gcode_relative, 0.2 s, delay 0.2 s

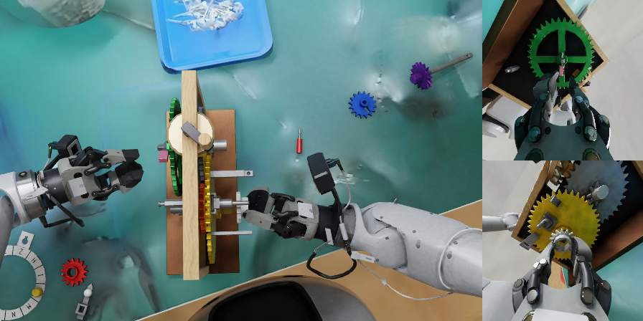R 295 -27 122, 44 88 16, 62 -17 -77, 32. L 421 130 150, 6 -97 -22, 69 -12 72, 17. Camera 233 5 946, 17 -5 -98, -30 -96 0

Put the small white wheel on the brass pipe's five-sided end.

T1 G91 G1 X0.1 Y-0.2 Z0.0 A0.4 B0.9 C0.0 S0.0
T2 G91 G1 X0.0 Y0.0 Z0.0 A0.0 B0.0 C0.0 S16.8
